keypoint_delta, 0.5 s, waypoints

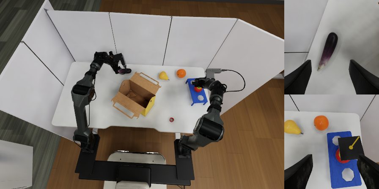R 394 817 517, 2 75 66, 100 -1 -1, 73. L -166 869 692, 32 85 41, 30 32 -90, 60. Camera 1067, 1 89 46, 100 -1 0

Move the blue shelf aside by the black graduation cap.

R551490489479497497493499510 L496601536471511508519482513
